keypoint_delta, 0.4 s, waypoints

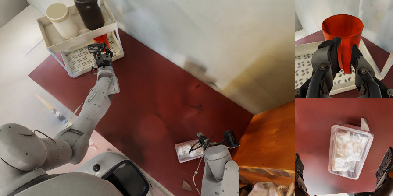R 266 858 49, 10 95 29, 40 23 -89, 119. L -236 798 555, -21 7 98, 98 0 21, 15. Camera 966, 0 95 31, 100 0 0

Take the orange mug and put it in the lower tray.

R499500500499498504502501496 L495551512481503496511503502
